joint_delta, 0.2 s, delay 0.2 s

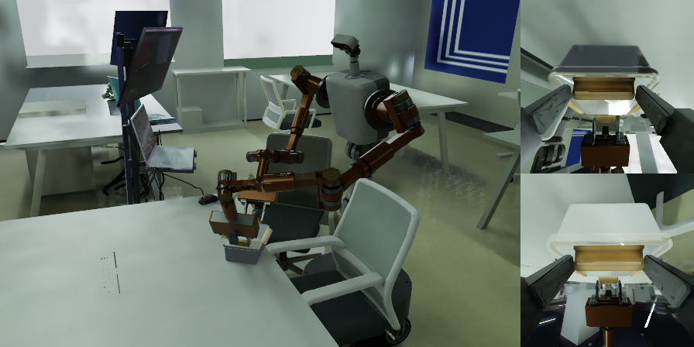R joints 145 -115 -95 -65 10 65 157, 491 159 100, 40 58 -71, -83 56 0, 64. L joints 13 66 -35 -39 -99 90 -77, 600 325 102, -30 -46 -83, 84 -55 0, 64. Camera 1032 1743 896, -32 -88 -34, -94 34 0

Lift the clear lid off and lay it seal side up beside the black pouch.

R508499500478498527508494 L495485494469496509478494
